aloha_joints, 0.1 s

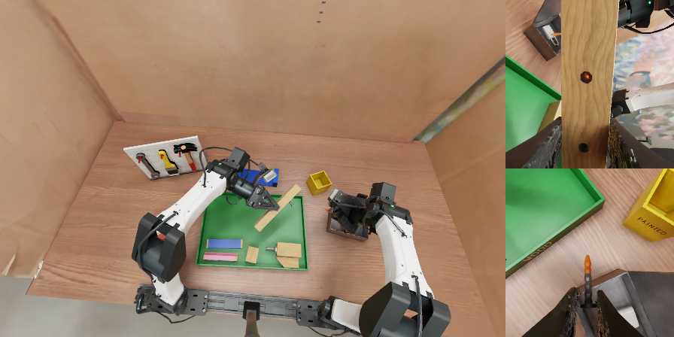R joints -18 89 65 -55 -24 -71, 315 -276 126, 30 34 -89, 82 -57 5, 13. L joints -24 108 89 -55 68 16, 298 -46 216, -28 -89 -35, -58 -13 80, 39. Camera 62 10 881, 48 3 -87, 8 -100 1
[-0.412, 1.888, 1.549, -0.964, 1.187, 0.280, 0.40, -0.310, 1.554, 1.137, -0.958, -0.424, -1.237, 0.14]

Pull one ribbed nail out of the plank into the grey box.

[-0.412, 1.888, 1.549, -0.964, 1.187, 0.280, 0.00, -0.354, 1.667, 1.240, -1.046, -0.307, -1.405, 0.10]
